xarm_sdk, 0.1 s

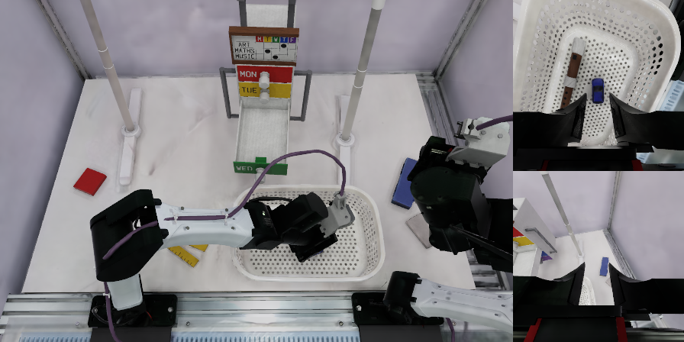R 183 -305 392, 95 -28 -13, -28 -96 0, 47. L 145 -118 76, 22 -63 -75, -94 -33 -1, 44. Camera -175 0 944, 51 2 -86, 0 -100 -2
right.set_servo_cartesian([182.6, -304.7, 392.1, 179.1, -82.3, -15.3])
right.set_gripper_position(452)
left.set_servo_cartesian([144.7, -118.1, 75.5, -179.6, -41.8, -70.9])
left.set_gripper_position(421)

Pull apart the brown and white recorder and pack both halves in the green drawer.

right.set_servo_cartesian([182.6, -304.7, 391.8, 178.5, -82.2, -14.6])
right.set_gripper_position(456)
left.set_servo_cartesian([151.7, -117.9, 90.1, -179.2, -38.9, -72.7])
left.set_gripper_position(427)
